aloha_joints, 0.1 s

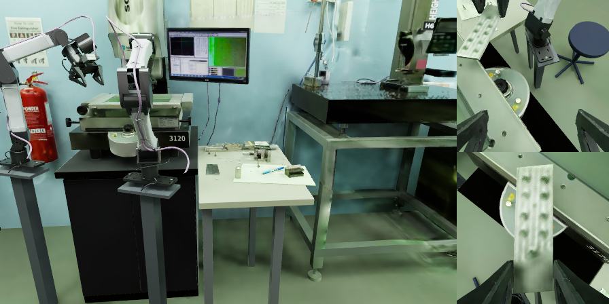R joints 20 57 85 -91 -20 -34, 141 -199 325, 30 47 -83, 86 -52 2, 33. L joints -49 90 111 -83 39 49, 133 -4 367, -23 -69 -69, -95 31 1, 74. Camera -991 -888 515, 91 25 -32, 27 -96 1
[-0.858, 1.572, 1.941, -1.446, 0.673, 0.848, 0.83, 0.348, 0.987, 1.491, -1.583, -0.342, -0.601, 0.37]

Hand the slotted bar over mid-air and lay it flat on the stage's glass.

[-0.858, 1.572, 1.941, -1.446, 0.673, 0.848, 0.82, 0.601, 0.960, 1.524, -1.546, -0.286, -0.445, 0.00]
